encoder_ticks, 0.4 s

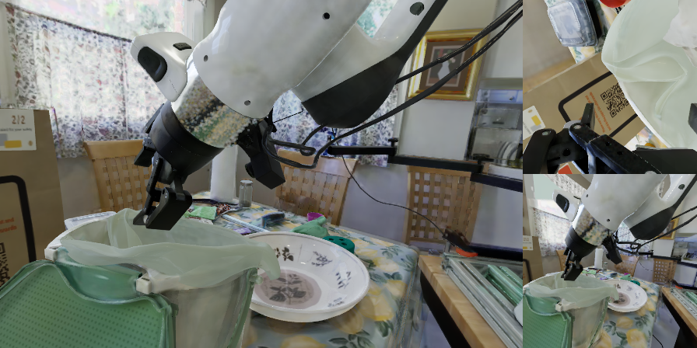R joints -16 14 32 -127 -94 144 52, 634 106 277, 66 -35 -67, -37 62 -69, 89. Camera 413 458 399, 16 -96 -21, -98 -18 7
1871,2203,2410,602,983,3689,2637,89

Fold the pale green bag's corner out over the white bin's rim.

1874,2209,2410,609,975,3680,2644,89
